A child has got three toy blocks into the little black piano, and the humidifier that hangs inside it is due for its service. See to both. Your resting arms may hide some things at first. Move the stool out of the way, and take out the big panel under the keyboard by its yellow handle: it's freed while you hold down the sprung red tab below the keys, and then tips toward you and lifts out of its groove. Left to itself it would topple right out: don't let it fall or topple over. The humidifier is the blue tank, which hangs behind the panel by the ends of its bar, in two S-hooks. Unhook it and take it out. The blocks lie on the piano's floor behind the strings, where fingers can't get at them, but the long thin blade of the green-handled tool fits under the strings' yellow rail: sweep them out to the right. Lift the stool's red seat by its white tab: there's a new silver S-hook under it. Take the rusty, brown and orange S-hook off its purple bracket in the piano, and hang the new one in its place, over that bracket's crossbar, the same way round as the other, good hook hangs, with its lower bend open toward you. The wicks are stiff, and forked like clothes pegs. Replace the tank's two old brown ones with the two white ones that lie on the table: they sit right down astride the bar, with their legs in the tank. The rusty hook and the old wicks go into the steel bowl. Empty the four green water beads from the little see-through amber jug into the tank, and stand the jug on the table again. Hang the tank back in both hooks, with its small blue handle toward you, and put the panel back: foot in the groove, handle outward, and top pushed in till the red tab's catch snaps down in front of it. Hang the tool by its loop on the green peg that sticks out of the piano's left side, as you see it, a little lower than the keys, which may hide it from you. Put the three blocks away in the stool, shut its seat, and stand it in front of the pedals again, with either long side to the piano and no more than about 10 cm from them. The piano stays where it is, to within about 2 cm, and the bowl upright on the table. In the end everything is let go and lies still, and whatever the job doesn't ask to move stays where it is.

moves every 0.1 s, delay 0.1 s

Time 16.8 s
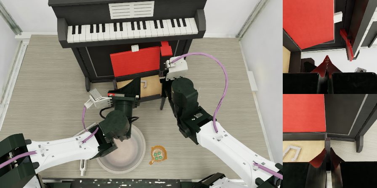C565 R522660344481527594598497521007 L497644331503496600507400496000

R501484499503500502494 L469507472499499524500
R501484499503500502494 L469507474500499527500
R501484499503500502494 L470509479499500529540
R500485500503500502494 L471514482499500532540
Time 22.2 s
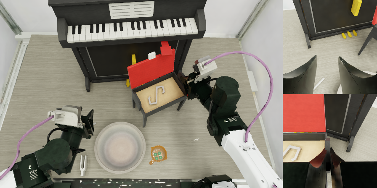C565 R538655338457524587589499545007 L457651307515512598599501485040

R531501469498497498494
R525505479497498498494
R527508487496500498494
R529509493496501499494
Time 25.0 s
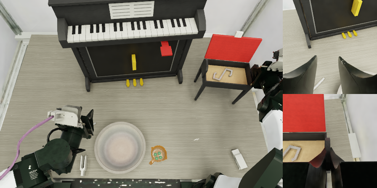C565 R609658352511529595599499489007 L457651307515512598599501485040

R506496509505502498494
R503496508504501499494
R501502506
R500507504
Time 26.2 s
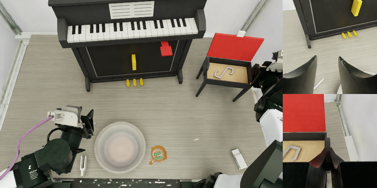C565 R611660354515525596599497485007 L457651307515512598599501485040

R499504501
R499504500
R500503500
R500503500
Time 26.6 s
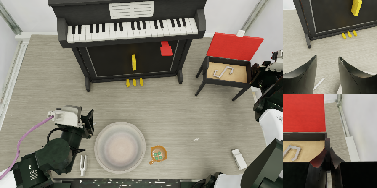C565 R611660355514524596599498486007 L457651307515512598599501485040

R500503500
R500503500
R500503500
R500503500
R500503499
R500503499
R500503499
R500503499499500500534 L509503505500498500500
R500503499499500500534 L518506511500496500500
R500503499499500500529 L529510518500494500500
R500502499 L537510523500493499500
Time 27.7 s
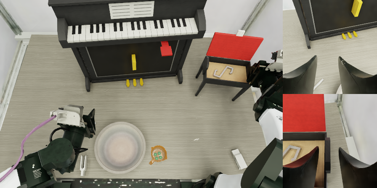C565 R611660355514524596599498486039 L459654308513512598599503487040

R500501499 L538500524502493495500
L539490525504492491500
L540488526505491490500
L542493526504490492500
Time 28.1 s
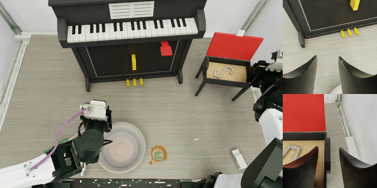C565 R611660355514524596599498486040 L470661315506515599599507493040

L531494519503492493500
R499499492 L530496519503492494500
R498498485 L530497520503492494500
R497496479 L538499525503491495500
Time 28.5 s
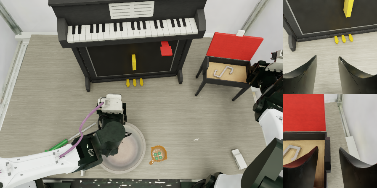C565 R611661355514525596599498486040 L480662321500513599600504500040

R496490483 L530501519502493497500
R498482478502499498500 L524502523501494497500
R497482472 L521502528502494497500
R496486467 L523502533502494497500
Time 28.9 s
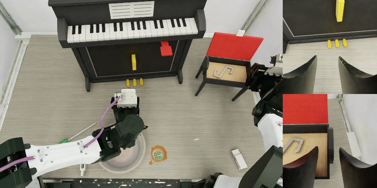C565 R609661350514526596599499486040 L489665327494512599600503505040

R487483471501497499460 L516507540501495498500
R479481477501494499460 L506508544500495499500
R478486484500493499474 L502503540501497499500
R470486488499491500500 L504498528
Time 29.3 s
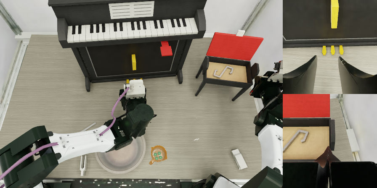C565 R607656342513524596599498487000 L493668337488512599599502512040

R463485491498489500500 L507497514
R455484492498487500500 L509496506500503500500
R452479493499487500500 L509496505500503500500
R453475493500487499500 L508496505
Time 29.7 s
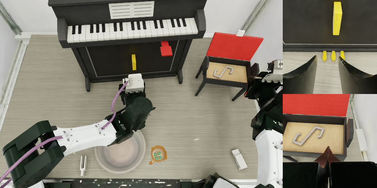C565 R596653340505525597600499496000 L492668341487511598599501513040

R454473493500487499500 L507498505
R469475495501491499500 L504501503
R470472495501491499500 L501503502
R467472495501491499500 L499503501
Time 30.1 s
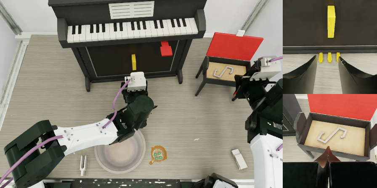C565 R583649339493527596600499507000 L495667342489511599599500511040

R459469495501489499500 L498501501
R468472495502492498500 L498500501
R471472494502493498500 L498500500
R471473493502493499500
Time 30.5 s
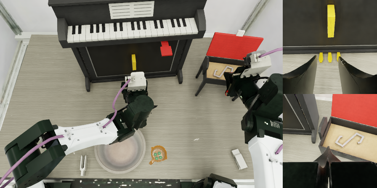C565 R571644338482527595598500519000 L495668342490511599599500511040

R464470493502492499500
R472472494503493499500
R473470494503494499500
R472471494502494499500
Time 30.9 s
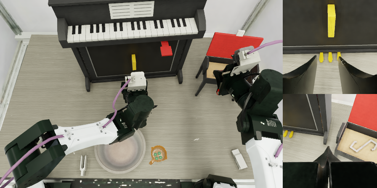C565 R560639337473527592596499529000 L495668342489512599599501511040

R464468494501492500500
R471473495502494500500
R475475495501495501500
R474479496500495501500
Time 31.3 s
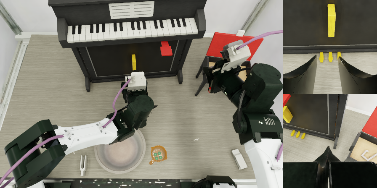C565 R549633335464526590592497538000 L494668342489512599599501511040

R465474495499493501500
R472476497500494501500
R473477497500495501500
R474479497499495501500
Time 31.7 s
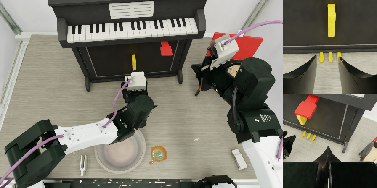C565 R539628334456526586588497547000 L494668342489512599599501511040

R466476497499493501500
R473478497500494502500
R478480501500496502500
R482483504499497502500
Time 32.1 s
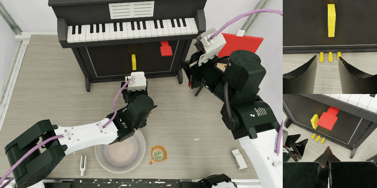C565 R528624333448527581584497554000 L494668342489512599599501511040

R479481506500497501500
R483483504500497502500
R491486507
R497487510
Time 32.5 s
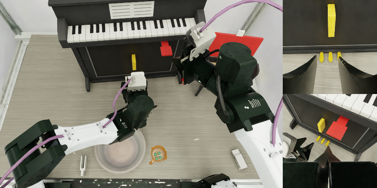C565 R522622335445528578581497558000 L494668342489512599599501511040

R498488513
R498488512
R499487511
R499484510503501502500
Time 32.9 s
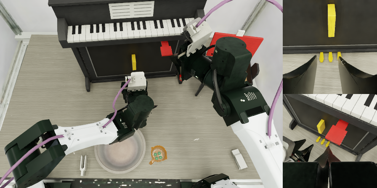C565 R521623338445530578581498558000 L494668342489512599599501511040

R499483511503501502500
R499483511503500502500
R500484508503501502500
R501485505503501502500
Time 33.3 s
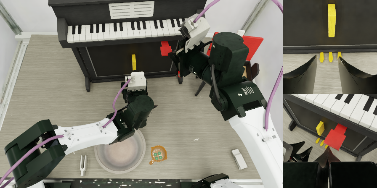C565 R520622340445530578581498558000 L494668342489512599599501511040

R501484502504500502500
R502484502504501502500
R501484502504501502500
R501484502504500502500
R501484502504501502500
R501487502503500502500
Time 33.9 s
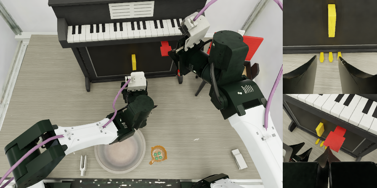C565 R520621341445529578581498558000 L494668342489512599599501511040

R501493501
R501498501
hold
hold
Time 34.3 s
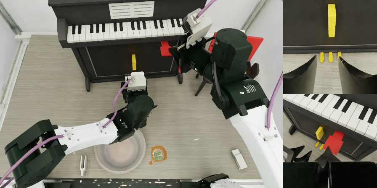C565 R520618341445526579581497558000 L494668342489512599599501511040

hold
hold
hold
R498502506 L500500509500500500495
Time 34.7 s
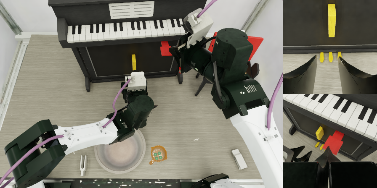C565 R520618341444526579581498558000 L494668342489512599599501511040

R497504512 L500500519500500500495
R497507515 L500500533
R497510515 L502500546501500500500
R498508510 L504508542
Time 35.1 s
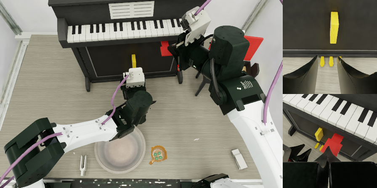C565 R520620344444527578581498558000 L493665347487510599599499513035

R498509506 L507514540498503503500
R499513503 L508514537498504503500
R499515502 L510509530499504502500
R500517500 L507510526498504503500
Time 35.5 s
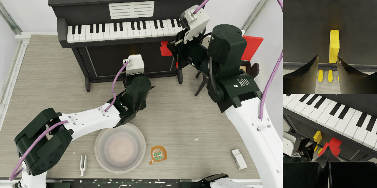C565 R519620346444525579581498558000 L493665358485510598599498515035

R500513499 L506513522497504504500
R500511499 L507513517497504504500
R500512499 L507514512497504503500
R501512499 L505515507497504503500
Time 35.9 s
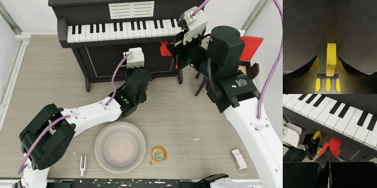C565 R519621347444524579581497558000 L493664364485509599599497515035

R501510498 L506515505497503503500
R501505498 L505514505498503503500
R501502499 L505514505498503503500
L504513505498503503500
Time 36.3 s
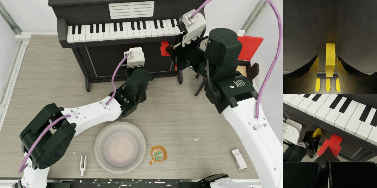C565 R519624347444526579581498558000 L493665364486510599599498514035

L503508504
L501501503
L501496502
L501496500501500499465
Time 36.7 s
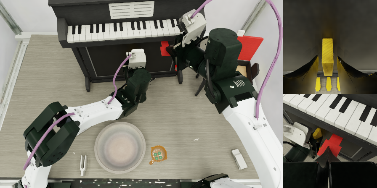C565 R519624347444526579581498558000 L494669365488512599599501511035

L500497500500499499465
L499499500500499500477
L499499499500499500487
L499499499500499500487
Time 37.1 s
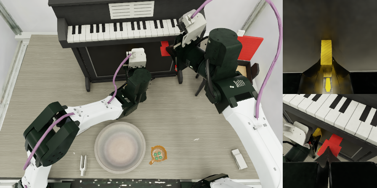C565 R519624347444526579581498558000 L494668365489511599599501511014

L499499499500499500487
R500505500
R500510500
R500514501
R500515501
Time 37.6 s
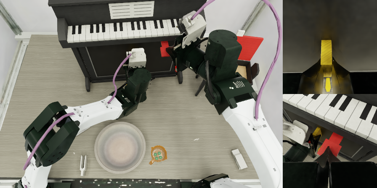C565 R519625346444526579581498558000 L494668365489511599599501511014

R499512502
R499509502
R499507502
R499506501
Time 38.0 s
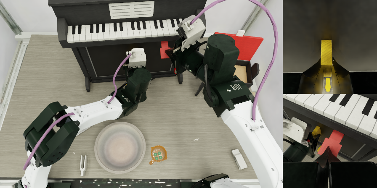C565 R519627346444525579581498558000 L494668365489512599599501511014

R499506501
R499506501
R499506501
R499506501 L499499498502499500490
R499505501 L499500496504499500490
R499505501 L499500494505499501490
R499505501 L498500493507499501490
R500505501 L499501492508500501490
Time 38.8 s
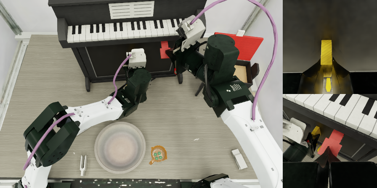C565 R519627346444525579581498558000 L494668365488510599599501512014

R500505501 L499501492508500501490
R500505501 L498501494506500500490
R500505501 L498500496505500500490
R500504501 L498500498503500500490
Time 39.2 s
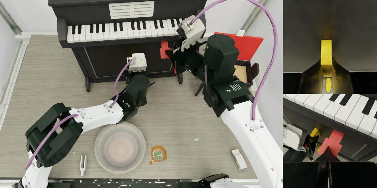C565 R519627347444525579581498558000 L494668363488505599599501512014

R500503501 L498500498503500500490
R500502500 L498500499
L498500499
L498500499
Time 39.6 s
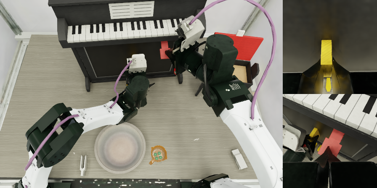C565 R519628347444526579581498558000 L494668363488504599599501512014

hold
hold
hold
hold
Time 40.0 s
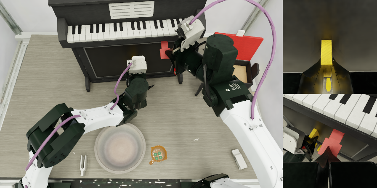C565 R519628347444526579581498558000 L495668362488503599599501512014

hold
R500492499
R500483499
R502476496
R504471493
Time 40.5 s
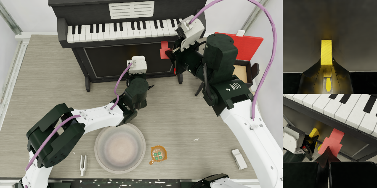C565 R519628346444528578581499558000 L495668362488503599599501512014

R511476482
R518483471
R525485460503499501500 L501500498502500500490
R527484453504498501500 L501501496504500500490
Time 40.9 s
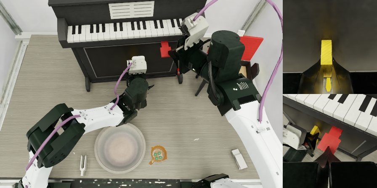C565 R522626343445530578582500558000 L495668362488503599599501512014

R524483455505497501500 L501502494506500501490
R522485459505498500500 L501502492507500501490
R522491460504499499500 L502502491508500501490
R522495463503499499500 L502503491508500501490
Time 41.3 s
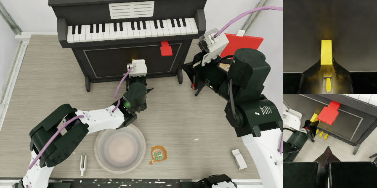C565 R531625330446531579583501556000 L495669360488497599599501512014

R524503467501502498540 L502503490508500501490
R526508472500504497540 L502503490508500501490
R525513476498505496533 L502503491508501502490
R526517479497506495500 L502502491508501502490
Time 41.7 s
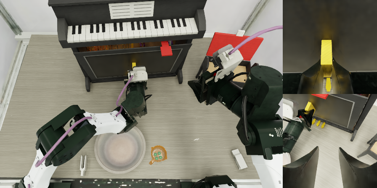C565 R540630321452536580586502551039 L495670357488489599599501512014

R527518481497507494500 L502500492507501502490
R526519482497507494500 L502499493507501502490
R528519482497508494500 L502495494505501501490
R529518484497508494500 L501491496504501501490
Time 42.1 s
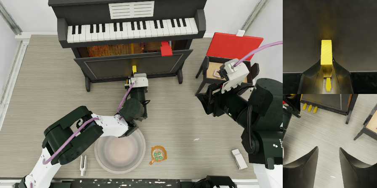C565 R549639315461545580590503543040 L495670355488483598599501512014

R528517485497508493500 L501489497503501501490
R520509490500505494500 L502489498503501501490
R510500495502502495500 L502490498
R504493499505500497500 L501491499
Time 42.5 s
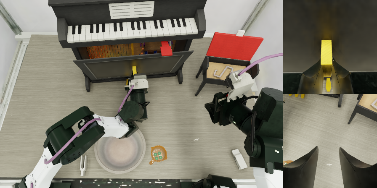C565 R556647310469554579594503535040 L495669354488481597599500512014

R502489502506500497500 L502492499
R502488503507500498500 L502493500
R502488503507500498500 L502494500
R502487503507499498500 L502494500
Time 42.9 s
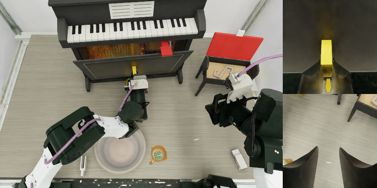C565 R557648310470555578594502535040 L495669354487480597599500513014

R502487503507499498500 L501494500
R501489504505499498500 L501495500
R500491504504499499500 L501495501
R499493504503499500500 L501495501
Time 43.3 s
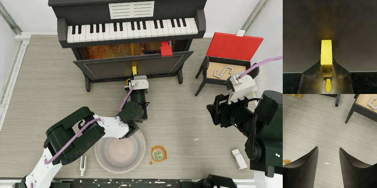C565 R558647310471553580594499535040 L495669354488480597599500513014

R499494503 L501496495499501501490
R498495502 L501496489498501500490
R498496501 L502496484
R498497500 L501494481497500499490
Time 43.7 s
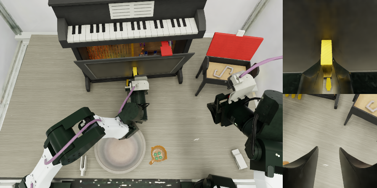C565 R558646310471551581594498535040 L496669353489480597599502511014

R498498500 L500494482496499499490
R498498500 L501495484496499498490
L504496486497500497490
L503496487498500496490
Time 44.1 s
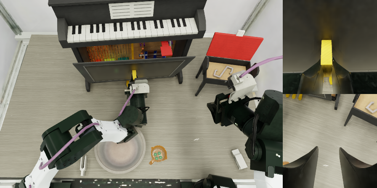C565 R558645311471551581594498535040 L495669349489482598599505512014

L502494488499499495490
L501492487499499494490
L500491488499499493490
L500491491499499493490
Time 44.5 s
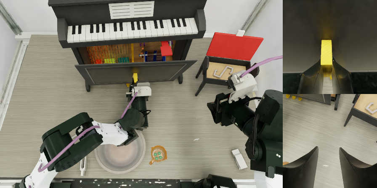C565 R557645311471550581594498535040 L496669346490484598599507512014

L500491494500499493490
L500492496500499493490
L501493496500500494490
L501493497500500494490
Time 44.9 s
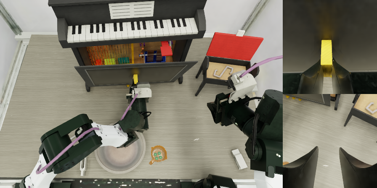C565 R557645311471551581594498535040 L496669344489484598599507512014

L500493497500500494490
L500493497500500494490
L500495498500500495490
L501498499500500496490
L503501499
